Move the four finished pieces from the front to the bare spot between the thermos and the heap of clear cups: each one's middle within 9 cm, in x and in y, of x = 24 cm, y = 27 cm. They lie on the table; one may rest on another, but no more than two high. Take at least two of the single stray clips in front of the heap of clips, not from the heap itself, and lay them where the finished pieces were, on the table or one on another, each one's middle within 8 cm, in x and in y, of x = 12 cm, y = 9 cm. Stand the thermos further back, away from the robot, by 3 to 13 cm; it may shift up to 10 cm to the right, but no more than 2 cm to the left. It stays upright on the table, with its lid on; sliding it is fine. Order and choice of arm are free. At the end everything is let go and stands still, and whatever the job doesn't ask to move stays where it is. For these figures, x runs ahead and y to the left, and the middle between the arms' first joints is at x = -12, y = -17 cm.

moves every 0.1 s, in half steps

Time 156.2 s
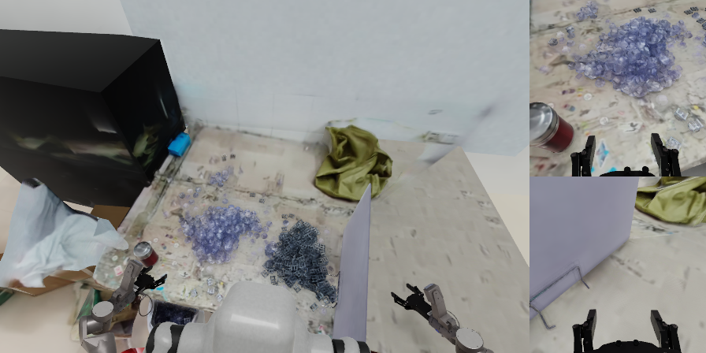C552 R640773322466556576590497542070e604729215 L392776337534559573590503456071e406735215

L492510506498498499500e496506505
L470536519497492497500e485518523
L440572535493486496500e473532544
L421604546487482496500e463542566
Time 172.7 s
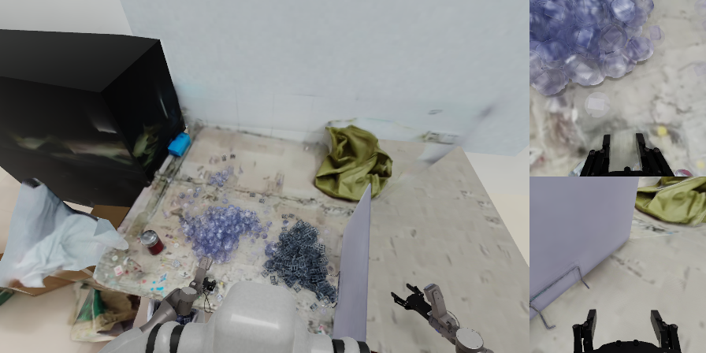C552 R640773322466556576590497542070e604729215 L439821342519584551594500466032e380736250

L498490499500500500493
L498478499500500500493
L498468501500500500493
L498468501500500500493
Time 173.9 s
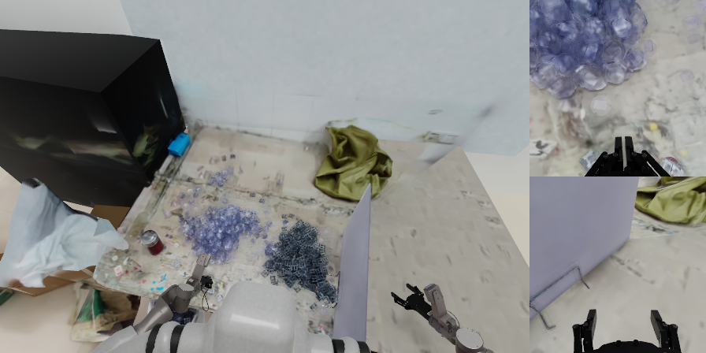C552 R640773322466556576590497542070e604729215 L439810342519584551594500465002e378731249

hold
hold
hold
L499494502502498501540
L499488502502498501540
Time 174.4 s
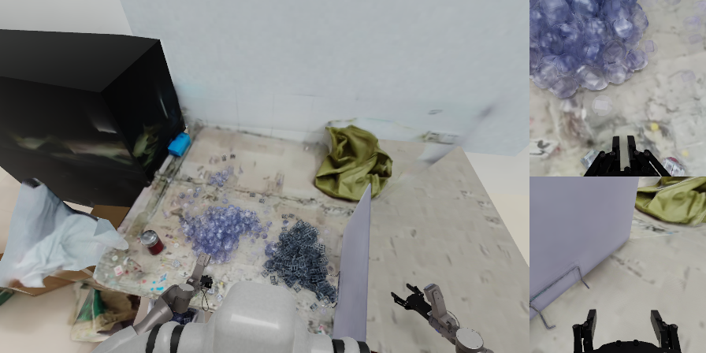C552 R640773322466556576590497542070e604729215 L439810342518584551594500466020e378731249

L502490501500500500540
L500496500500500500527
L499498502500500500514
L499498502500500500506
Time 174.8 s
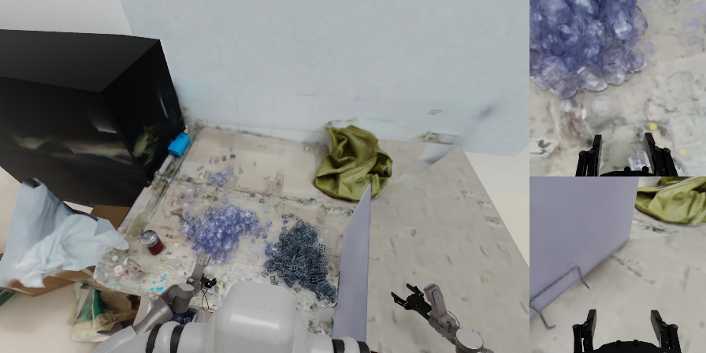C552 R640773322466556576590497542070e604729215 L439809342518584551594500466055e378731249

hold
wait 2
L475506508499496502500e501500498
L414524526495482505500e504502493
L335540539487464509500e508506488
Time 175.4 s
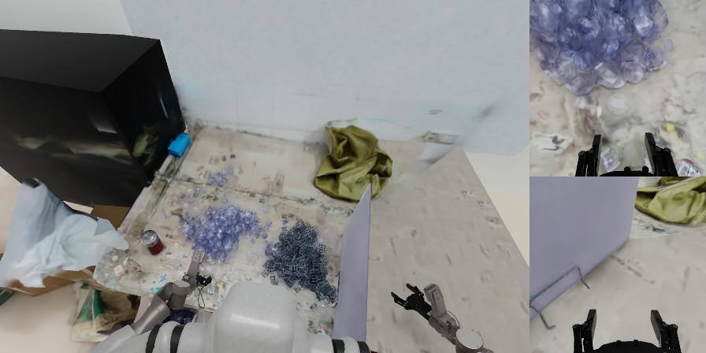C552 R640773322466556576590497542070e604729215 L428812345513586550596501473056e378731248

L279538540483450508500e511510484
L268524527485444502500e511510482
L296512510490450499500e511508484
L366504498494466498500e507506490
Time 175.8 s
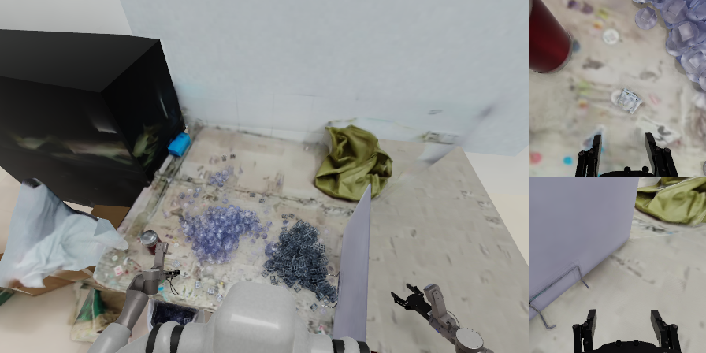C552 R640773322466556576590497542070e604729215 L388816349497590543600501506056e380732246

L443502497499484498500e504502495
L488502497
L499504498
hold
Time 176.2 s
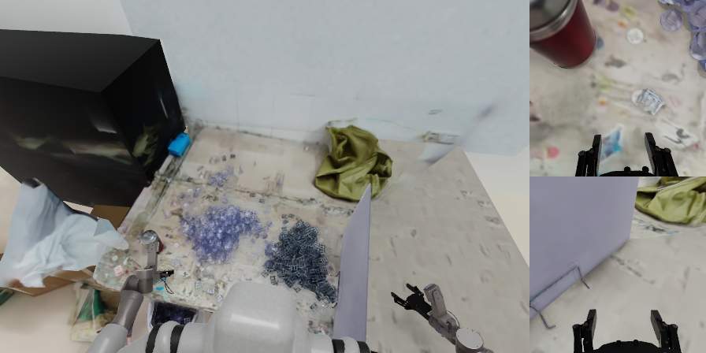C552 R640773322466556576590497542070e604729215 L384816349496590542599500510056e380731246

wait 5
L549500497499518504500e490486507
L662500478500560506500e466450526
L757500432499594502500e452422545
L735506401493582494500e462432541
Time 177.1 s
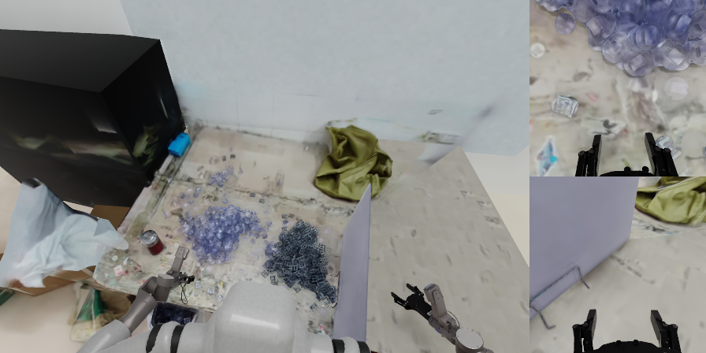C552 R640773322466556576590497542070e604729215 L416816343512590542595502469056e375724250

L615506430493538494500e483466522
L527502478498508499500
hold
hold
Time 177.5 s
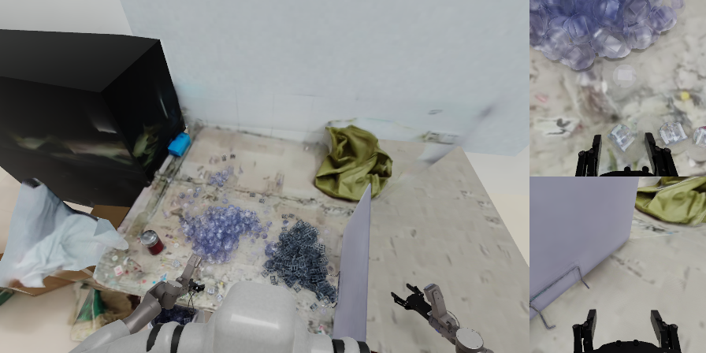C552 R640773322466556576590497542070e604729215 L425816337517591539592500460056e373720252

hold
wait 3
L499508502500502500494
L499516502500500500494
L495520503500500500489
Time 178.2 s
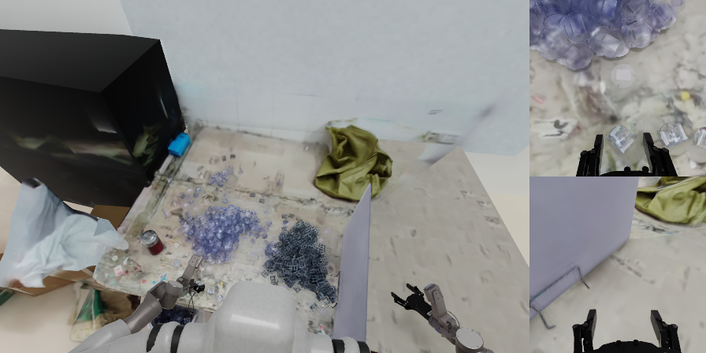C552 R640773322466556576590497542070e604729215 L425818337517591539591500459050e373721253

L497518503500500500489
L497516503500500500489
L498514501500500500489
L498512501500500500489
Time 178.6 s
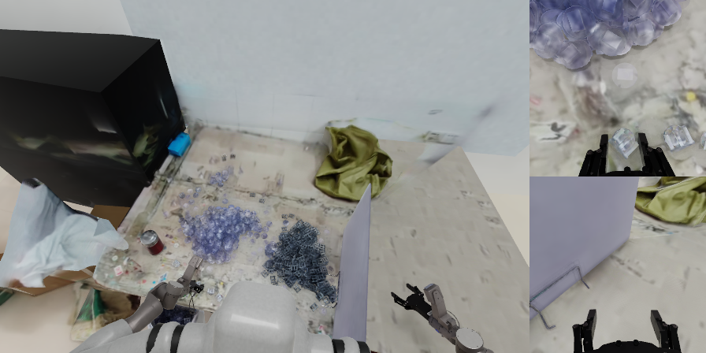C552 R640773322466556576590497542070e604729215 L425821337517591539591500459038e373723254

L498508501500500500489
L496506499500498500489
L496506499500498500494
L496504499500500500494
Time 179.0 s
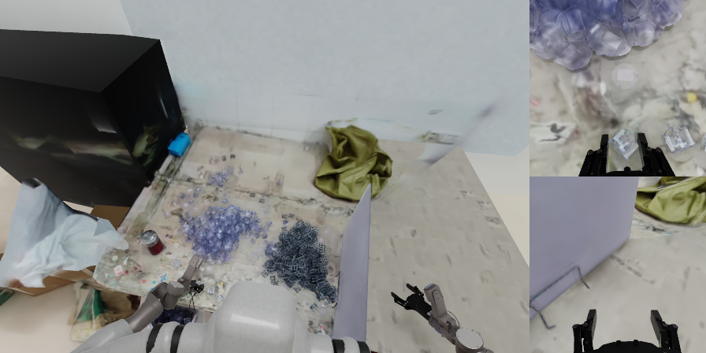C552 R640773322466556576590497542070e604729215 L425821338517591539591500459037e373723254

L496504499500500500494
L496504499500500500504
L496492499
L496480499
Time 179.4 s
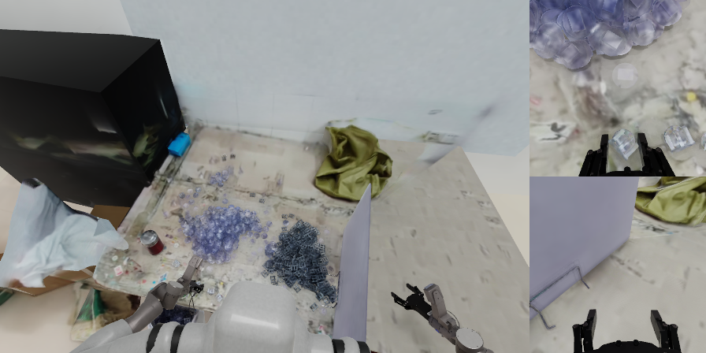C552 R640773322466556576590497542070e604729215 L425820337517591539591500459037e373722254

L498472499
L498474501
L498486501
L498494501
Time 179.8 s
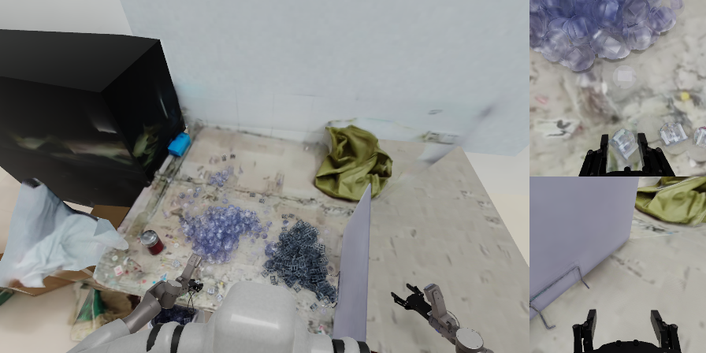C552 R640773322466556576590497542070e604729215 L425816337517591539591500459037e372720253

hold
hold
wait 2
L493502510e502506501
L477506531501498502500e505520505
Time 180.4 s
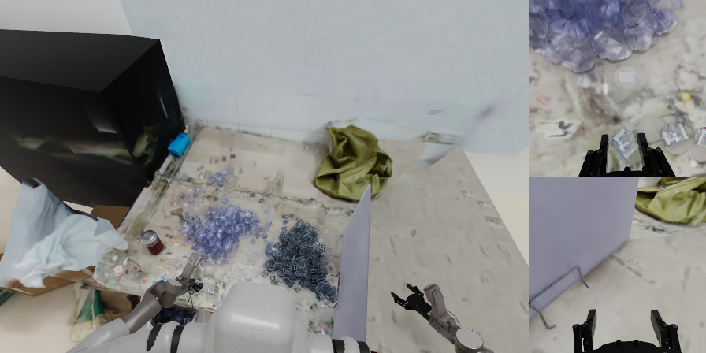C552 R640773322466556576590497542070e604729215 L425816338517591539591500459037e372720253

L457510559503494503500e509536511
L447510579503492503500e516548519
L443508592502490501500e519556530
L449504594501490498500e520556539
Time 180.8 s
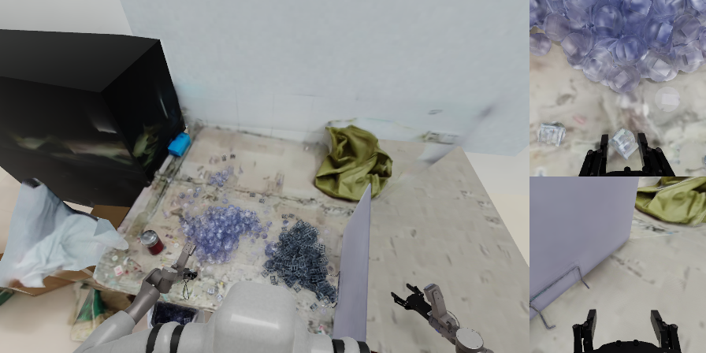C552 R640773322466556576590497542070e604729215 L415818351514591540593502462037e375728257

L457500588501490498500e519550543
L470498571501492496500e517538538
L485498546e511524526
L495500519e505510512
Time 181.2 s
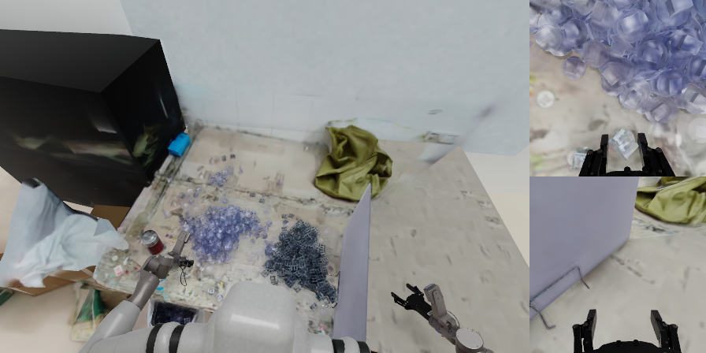C552 R640773322466556576590497542070e604729215 L409818365514590541594501467037e378736263

L501502504
hold
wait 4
L500504500
L500508500
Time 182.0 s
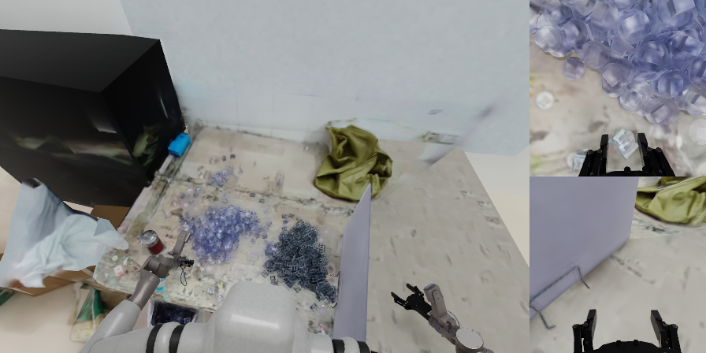C552 R640773322466556576590497542070e604729215 L409818365514590540594500467038e378736264

L500510500
L500510500
L500508500e495492509
L500508500e493490510
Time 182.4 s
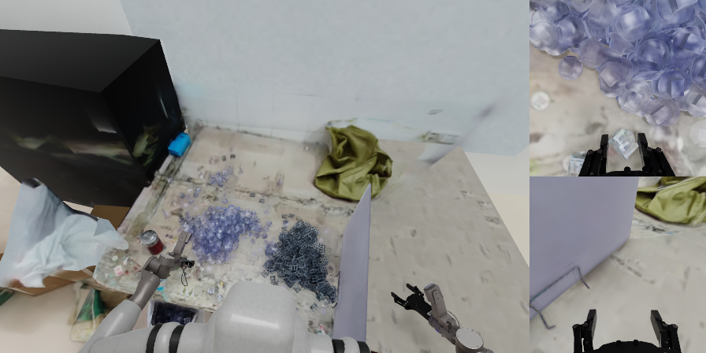C552 R640773322466556576590497542070e604729215 L409821365514590540594500467038e378736264

L496506501
L498502501
hold
hold
hold
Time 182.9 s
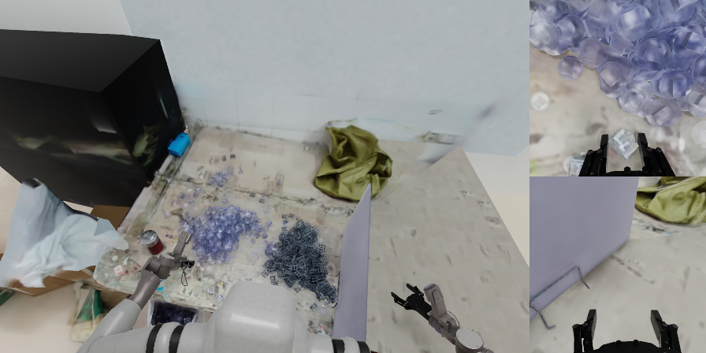C552 R640773322466556576590497542070e604729215 L409821365514590540594500467038e378735265

L498500499500500500515
L498498499500500500515
L498486499500500500511
L500474500
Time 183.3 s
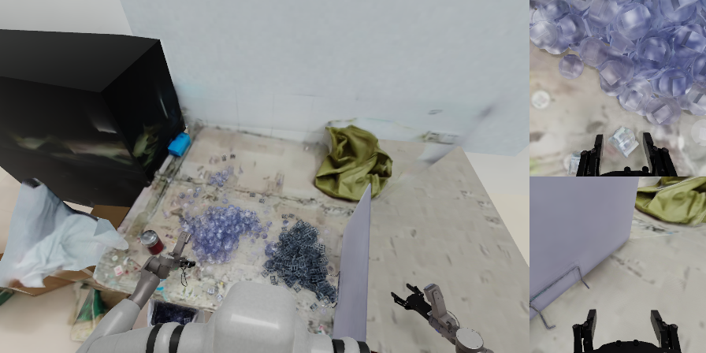C552 R640773322466556576590497542070e604729215 L409820365514591540594500467051e378735265

L499466502
L499466502e486474506
L499474502e485474508
L499486502
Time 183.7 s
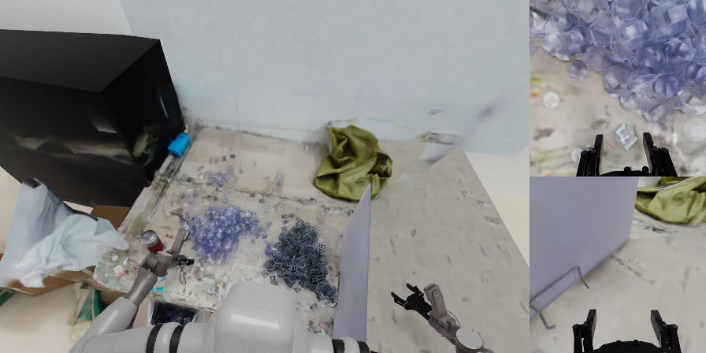C552 R640773322466556576590497542070e604729215 L408814365514590541595500467051e375731265

hold
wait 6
L504500499500502500500e500500500
L518498497502510501500e499498498
L536498489506524502500e497492495
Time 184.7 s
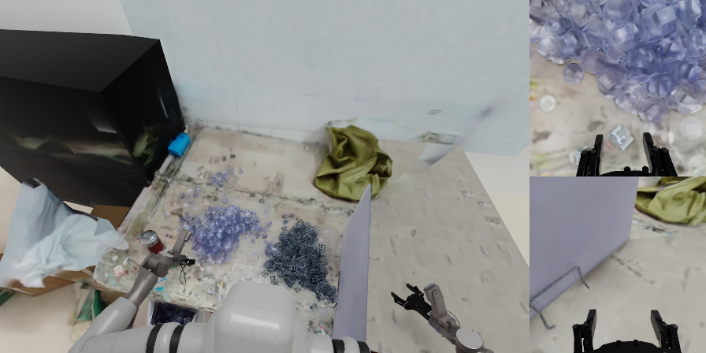C552 R640773322466556576590497542070e604729215 L411814365516590541593501462051e375730265

L556500476506536500500e494488492
L571504460504544499500e493484490
L582506444504552501500e493482490
L587506427502558501500e493480490
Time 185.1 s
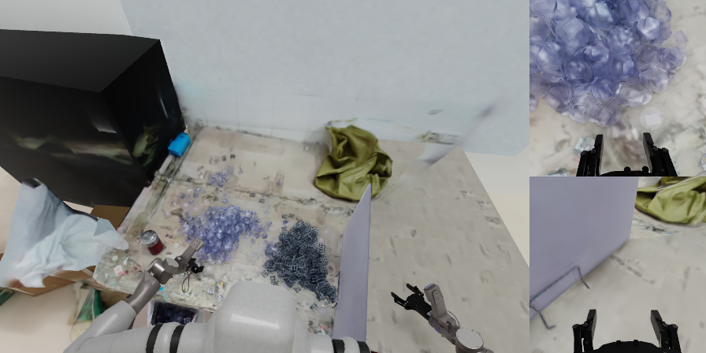C552 R640773322466556576590497542070e604729215 L426814357529588538575504433051e374727263

L588510408496562501500e493480490
L576512399493560502500e494482492
L564510397493556502500e494482492
L547510405491550502500e495484495
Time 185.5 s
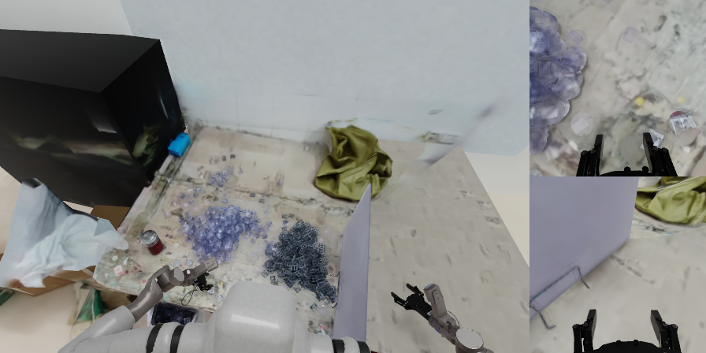C552 R640773322466556576590497542070e604729215 L439815340539589522545503411051e372723262

L532508424493538502500e497488497
L515506452495522503500e499492498
L506502477498510501500e498496499
L502500494
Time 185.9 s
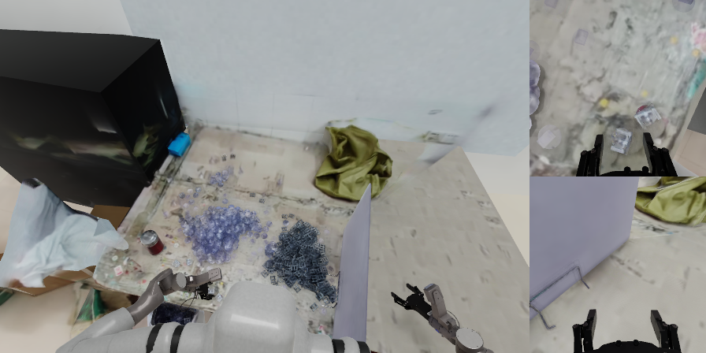C552 R640773322466556576590497542070e604729215 L443816330541590512527500404051e372722261

hold
hold
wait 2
L496510501500506500495
L493516502500510500495
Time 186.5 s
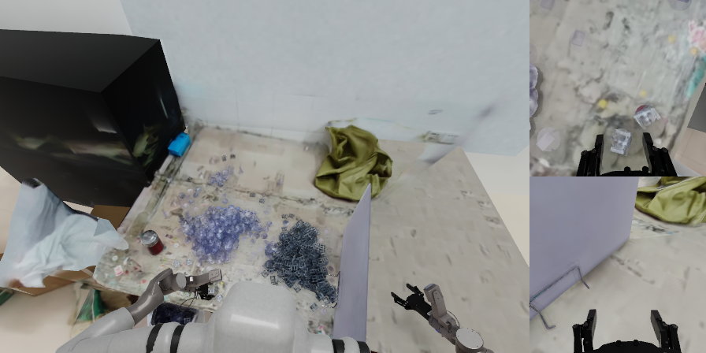C552 R640773322466556576590497542070e604729215 L443817330541590511524501403049e372722262

L491520502498512501489
L493518502500512500489
L495518503500510500489
L494518500498508499489
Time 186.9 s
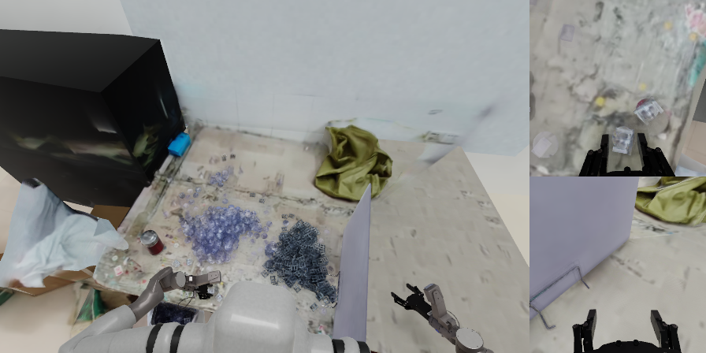C552 R640773322466556576590497542070e604729215 L442820330541591507517501401037e372723264

L498514501500506500489
L498508501500504500489
L501502498498502499489
L501502498498500499489
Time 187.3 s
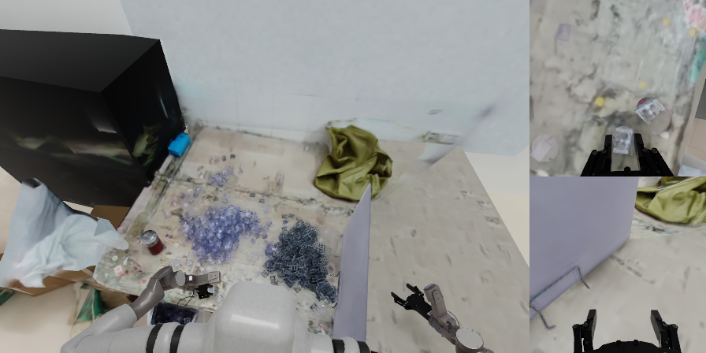C552 R640773322466556576590497542070e604729215 L441821330542591506513500401028e373724264

L501502498500498500495
L501492498500498500495
L501478498500500500495
L500470500500500500505
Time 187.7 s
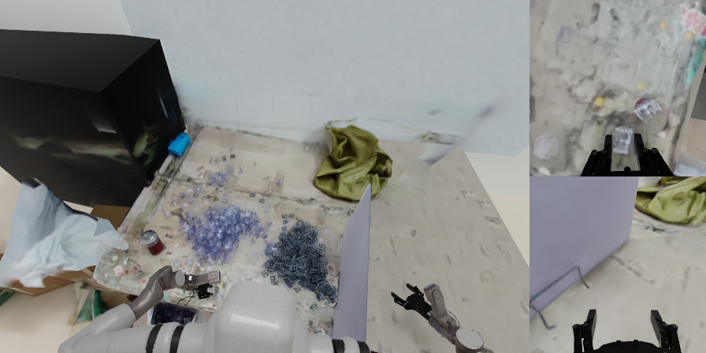C552 R640773322466556576590497542070e604729215 L441819330542591506514500401028e372722264

L498474501
L498486499
hold
hold
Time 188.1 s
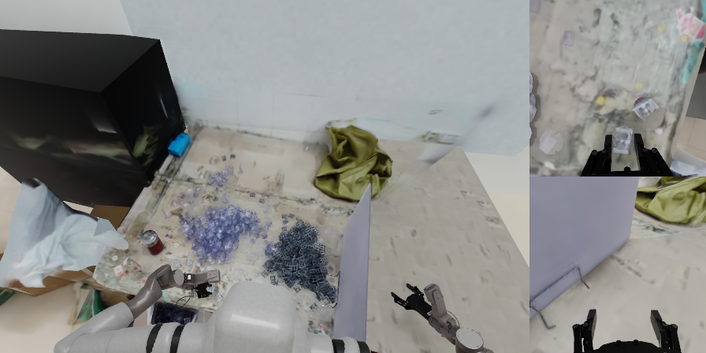C552 R640773322466556576590497542070e604729215 L441816330542591506514500401028e371720265

hold
hold
L489502511500498500500e502504499
L456506538501490502500e504512493
L413510567503480503500e508522488
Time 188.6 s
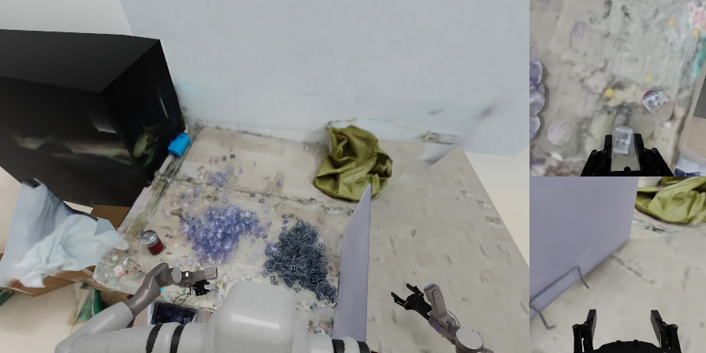C552 R640773322466556576590497542070e604729215 L438816332541591507516500401028e371721264

L373512583503470503500e511528482
L347510580501464502500e514532479
L337506563500460500500e515532477
L346504540499462498500e515528477
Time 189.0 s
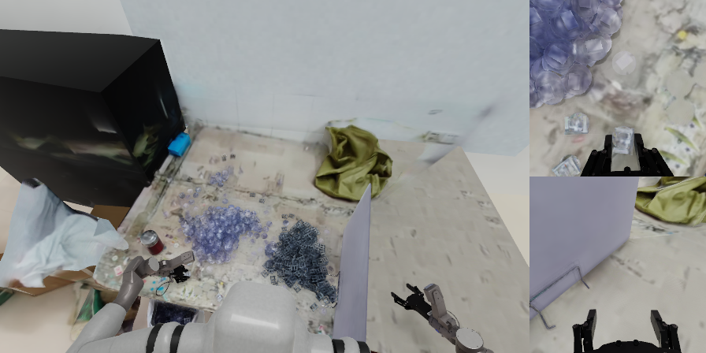C552 R640773322466556576590497542070e604729215 L407818348538591518541501409028e374727260

L370504518499468498500e512522480
L417504506499480498500e508514488
L465504499498492499500e504508493
L492502498
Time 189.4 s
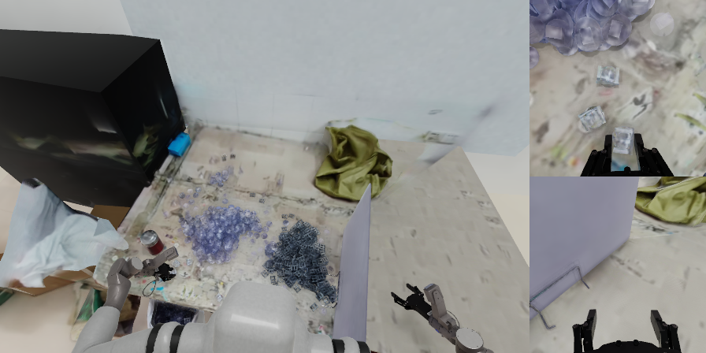C552 R640773322466556576590497542070e604729215 L393818350536591521551500414028e375729258

hold
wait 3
L500504500
L500508500
L501512498
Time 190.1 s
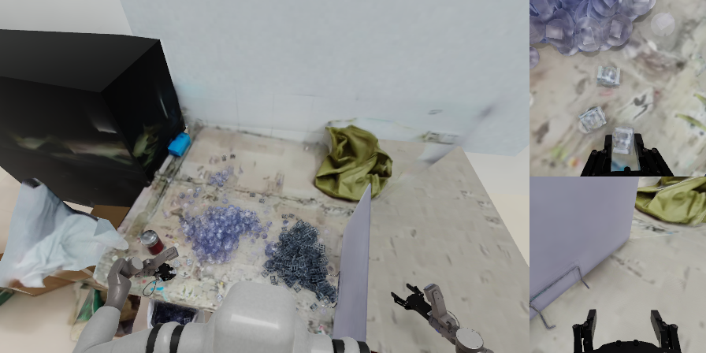C552 R640773322466556576590497542070e604729215 L393818350536591521551500414028e375730258

L501512498
L498512499
L498512499
L498508499
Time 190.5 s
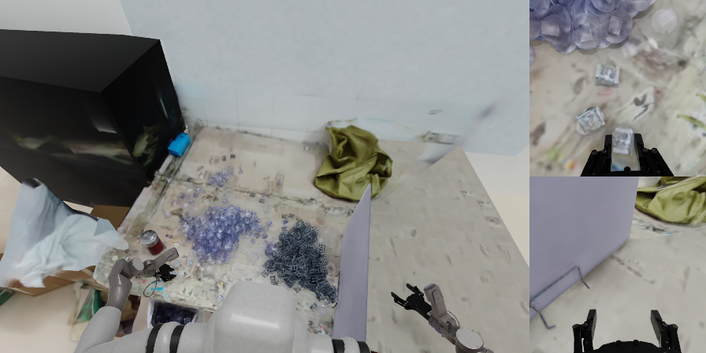C552 R640773322466556576590497542070e604729215 L393821349536591521551500414028e376731258

hold
Le496492501
Le496492501
hold
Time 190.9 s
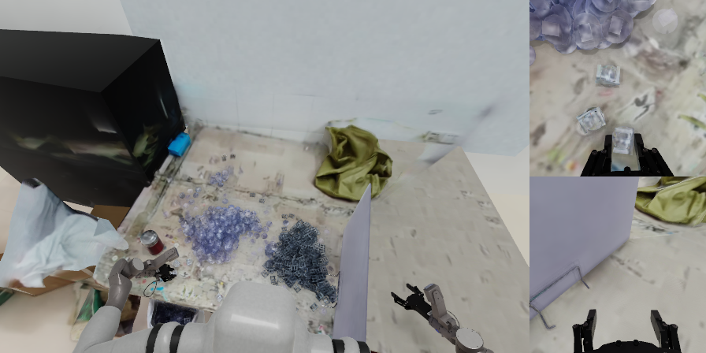C552 R640773322466556576590497542070e604729215 L393821350536591522551500414028e376730259

hold
hold
L500500500500500500528
L500498500500500500528
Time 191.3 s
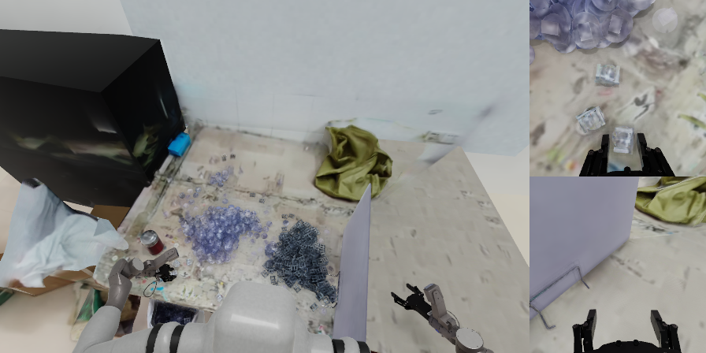C552 R640773322466556576590497542070e604729215 L393821350536591521551500414035e375730259

L500486500500500500520
L500474500
L501466502
L502468501
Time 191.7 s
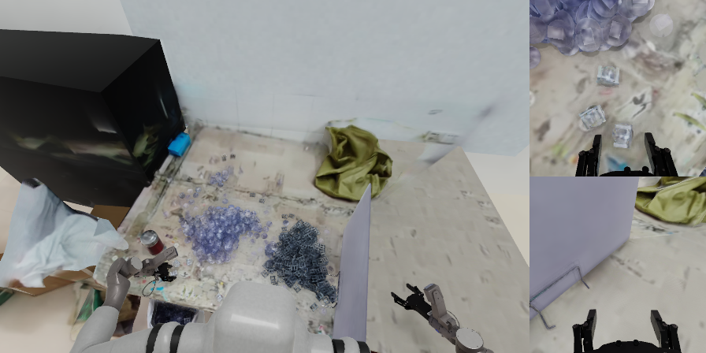C552 R640773322466556576590497542070e604729215 L393816349536591521551500414055e375728258

L502468501
L500476500
L499486502e494484500
L500496500e493486502
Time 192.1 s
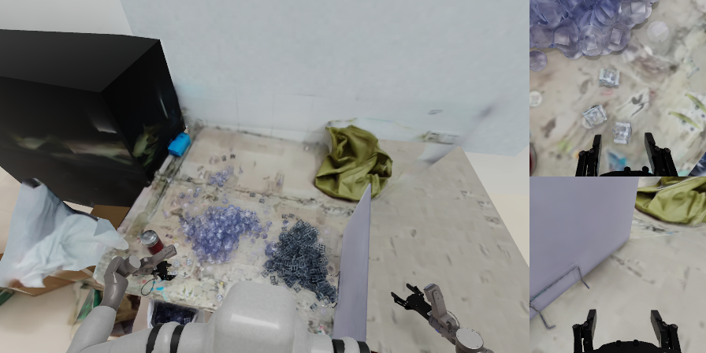C552 R640773322466556576590497542070e604729215 L393813349536591522551500414055e374725257

L500498500
hold
hold
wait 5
L518506495500504500500e502504499
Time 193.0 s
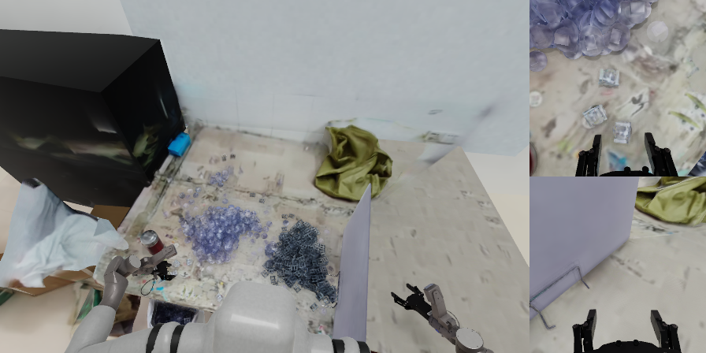C552 R640773322466556576590497542070e604729215 L393813349536591521551500414055e373725258

L565518476496520499500e506512502
L625532452494538500500e509524507
L674532432494554498500e511530511
L702520417497564497500e515534514
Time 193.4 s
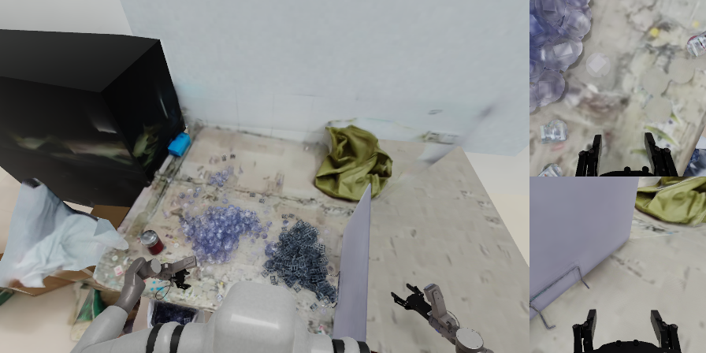C552 R640773322466556576590497542070e604729215 L418819339539592507524497403055e375729259

L700504414499564496500e516536519
L683488418504558493500e515532521
L643480434506548493500e512526516
L589482456505530495500e509516511
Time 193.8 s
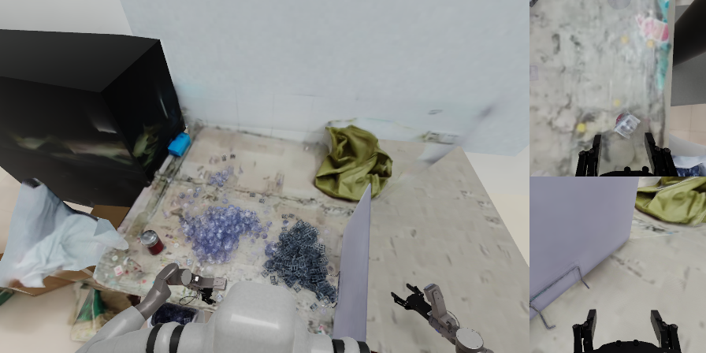C552 R640773322466556576590497542070e604729215 L450817324541591494487499401055e377734262

L540490484503512497500e503508505
L509498498
hold
hold
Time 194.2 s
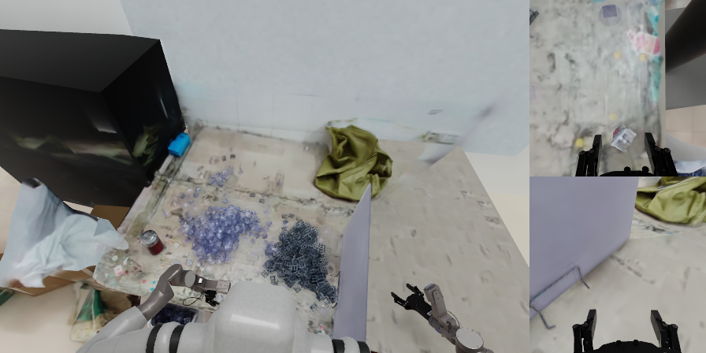C552 R640773322466556576590497542070e604729215 L453816323542590493484500401055e378735262

hold
L498512499500500500494
L498522499500500500494
L498524499500500500489
L498522501500500500489e497494512
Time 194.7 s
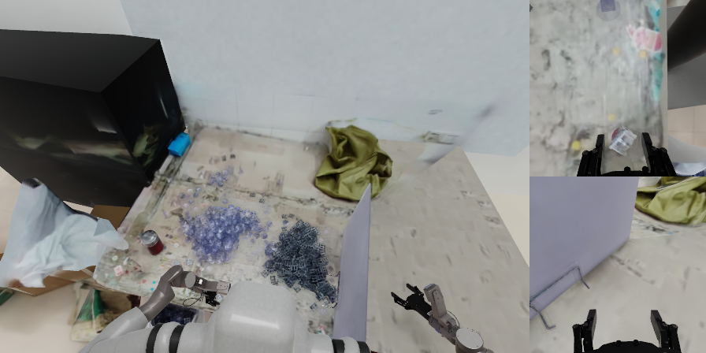C552 R640773322466556576590497542070e604729215 L452819322542590493484500401048e378736262

L498520501500500500489e494492513
L496512501499500502489
L498502499500500500489
L499500502502500501489
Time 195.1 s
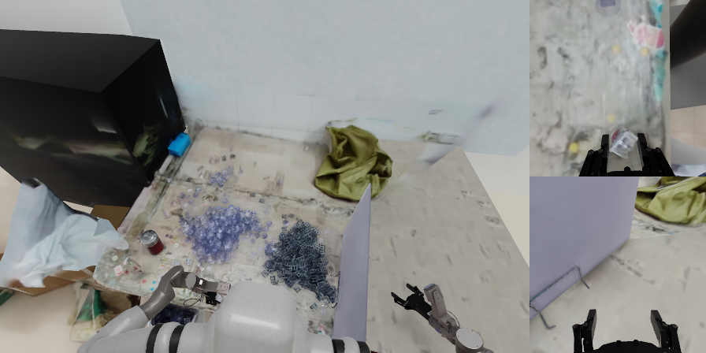C552 R640773322466556576590497542070e604729215 L452822322542590493484500401036e378735264

L498500501502500501494
L499500502500500500494
L499500502500500500494
L499488502500500500504
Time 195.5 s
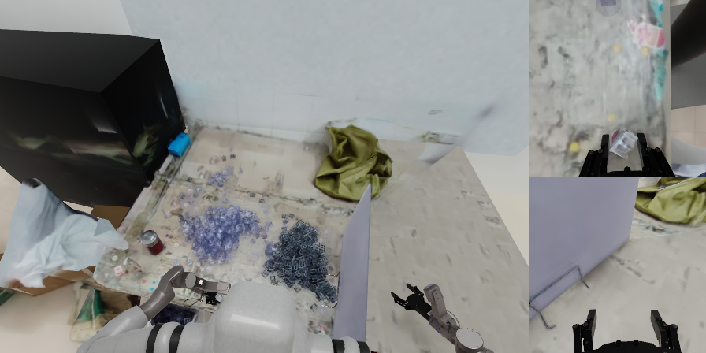C552 R640773322466556576590497542070e604729215 L452821323542590493484500401036e378735264

L500476500
L498468501
L498468501
L499468502e484470512
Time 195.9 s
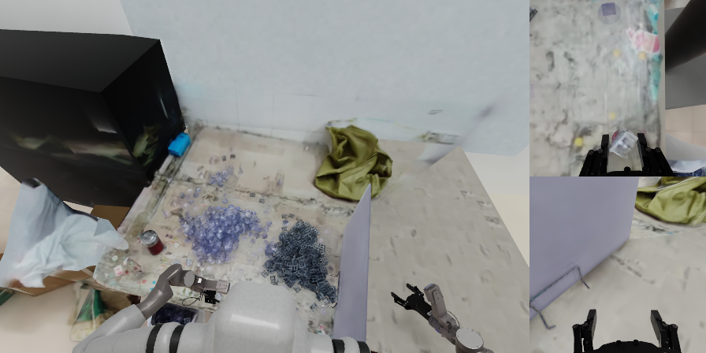C552 R640773322466556576590497542070e604729215 L452816322542590493484500401036e376732264

L499474502e484470514
L498488501
hold
hold
